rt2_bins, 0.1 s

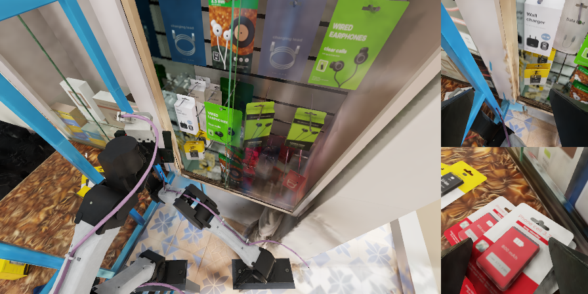R 426 389 54, 64 76 -11, 76 -64 0, 87. L 297 147 425, 98 1 -18, 0 -100 -7, 87. Camera -82 -61 866, 62 1 -78, -1 -100 -3

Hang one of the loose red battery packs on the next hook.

0 129 127 130 129 127 128 0 128 128 128 128 128 128 0
